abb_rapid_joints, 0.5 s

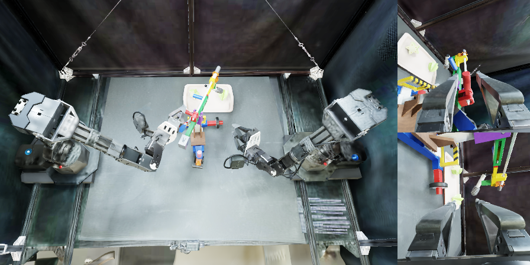R joints 25 6 61 -94 73 77, 82 -161 122, 78 57 -24, 30 0 95, 28. L joints -15 14 27 -88 -82 -23, 107 33 225, 91 -40 -8, -5 -29 95, 29. Camera -319 -5 974, 41 -2 -91, -2 -100 2
T_ROB_R: MoveAbsJ [25.4,5.9,61.0,-93.6,73.2,77.4], vmax, fine, tool0;
T_ROB_R: g_MoveTo 28.4;
T_ROB_L: MoveAbsJ [-15.4,14.3,26.7,-88.3,-82.0,-23.1], vmax, fine, tool0;
T_ROB_L: g_MoveTo 28.8;

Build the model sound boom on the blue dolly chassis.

T_ROB_R: g_MoveTo 29.1;
T_ROB_L: MoveAbsJ [-19.3,9.4,31.6,-90.9,-84.9,-23.5], vmax, fine, tool0;
T_ROB_L: g_MoveTo 28.9;
